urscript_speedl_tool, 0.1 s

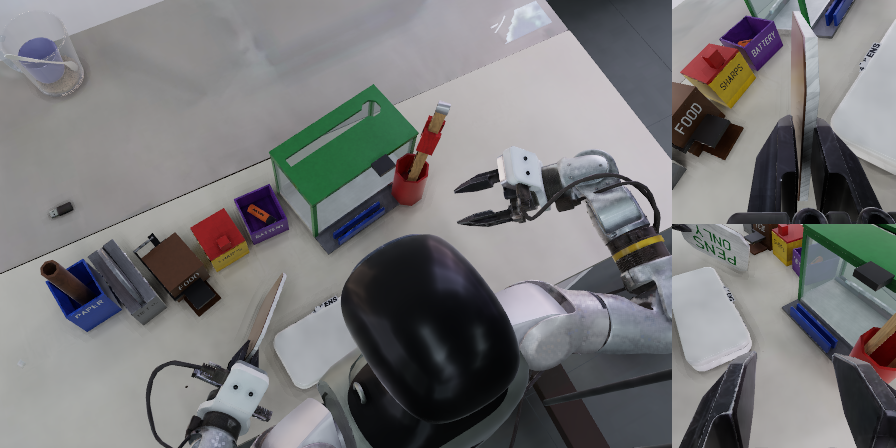R 178 817 367, -88 48 -4, -5 0 100, 41. L -114 876 180, 22 39 89, 89 31 -35, 6. Camera 968, 0 92 38, 100 0 0

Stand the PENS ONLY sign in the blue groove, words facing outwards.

speedl(in_tool([0.000, 0.000, 0.000, 0.00, 0.00, 0.00]), a=5) # right
rq_move(124) # right
speedl(in_tool([0.048, 0.015, 0.042, -0.42, 0.28, -0.51]), a=5) # left
rq_move(255) # left
